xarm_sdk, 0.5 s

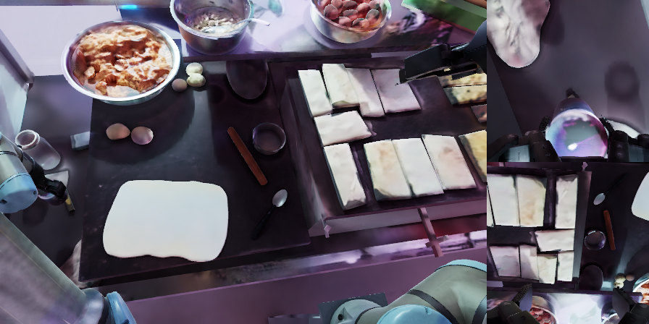R 376 -362 713, 45 1 -89, -2 100 0, 88. L 490 445 162, 1 0 -100, 34 94 0, 57. Camera 89 2 1056, 43 -14 -89, -15 -99 8
right.set_servo_cartesian([375.5, -361.6, 712.6, 179.9, 27.1, -178.6])
right.set_gripper_position(850)
left.set_servo_cartesian([489.7, 444.6, 162.3, 179.8, 0.5, 160.0])
left.set_gripper_position(556)

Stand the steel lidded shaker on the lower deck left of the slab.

left.set_servo_cartesian([425.8, 494.8, 67.2, 179.9, 0.2, 160.0])
left.set_gripper_position(162)
